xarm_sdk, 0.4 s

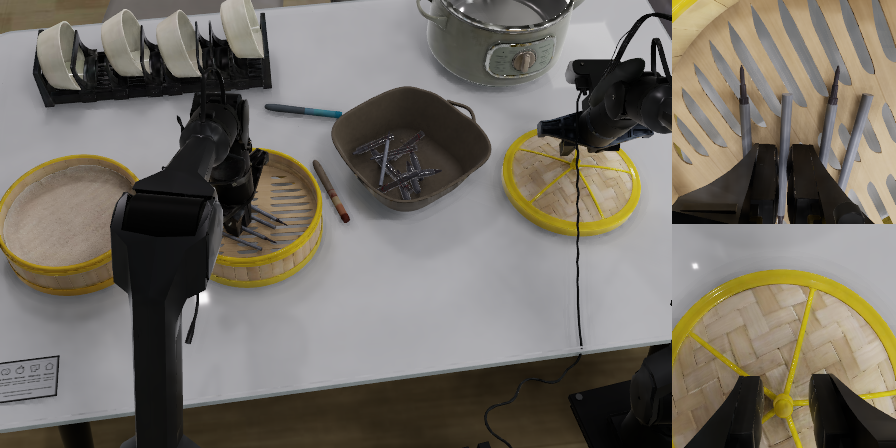R 431 -354 74, 44 -6 -90, -15 -99 -1, 24. L 404 172 44, -1 0 -100, 79 -61 -1, 4. Camera -298 165 966, 59 -12 -80, -18 -98 1
right.set_servo_cartesian([431.0, -354.3, 74.2, -179.4, -26.1, -8.8])
right.set_gripper_position(223)
left.set_servo_cartesian([403.8, 172.0, 44.0, -179.5, 0.2, 52.3])
left.set_gripper_position(39)

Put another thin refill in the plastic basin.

right.set_servo_cartesian([431.0, -354.1, 74.3, -179.4, -26.1, -8.9])
right.set_gripper_position(226)
left.set_servo_cartesian([406.0, 173.1, 41.8, -179.5, 0.4, 52.3])
left.set_gripper_position(33)
